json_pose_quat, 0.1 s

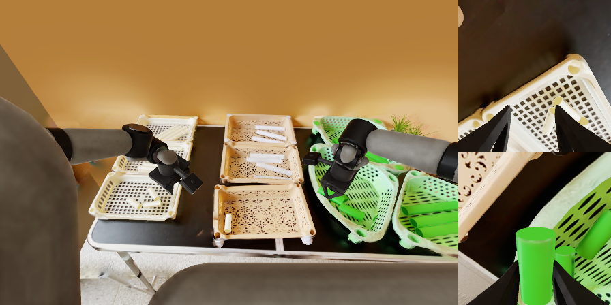R 458 -251 96, -3 -1 -100, 74 -68 -2, 29. L 473 226 102, -1 -1 -100, -80 60 0, 40. Base. Camera 64 60 677, 70 0 -72, 0 -100 0
{"right": {"position": [0.458, -0.251, 0.096], "rotation": [0.003, -0.915, -0.402, 0.014], "gripper": 0.029}, "left": {"position": [0.473, 0.226, 0.102], "rotation": [0.004, 0.447, -0.894, 0.002], "gripper": 0.040}, "base": [0.000, 0.000, 0.000]}

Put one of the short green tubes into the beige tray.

{"right": {"position": [0.458, -0.222, 0.096], "rotation": [0.004, -0.891, -0.454, 0.013], "gripper": 0.023}, "left": {"position": [0.485, 0.254, 0.107], "rotation": [-0.001, 0.412, -0.911, 0.000], "gripper": 0.041}, "base": [0.000, 0.000, 0.001]}
